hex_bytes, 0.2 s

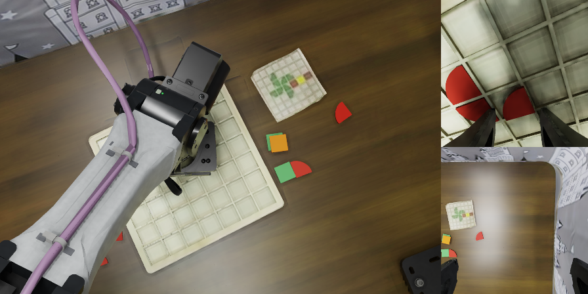R 291 456 241, -17 90 39, 94 3 35, 90. L -59 739 111, -1 100 -2, 100 1 5, 35. Camera 757, 0 99 17, 100 0 0

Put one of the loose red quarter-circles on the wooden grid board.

80080080080080080000077773D77A7FA7FE8C98D0
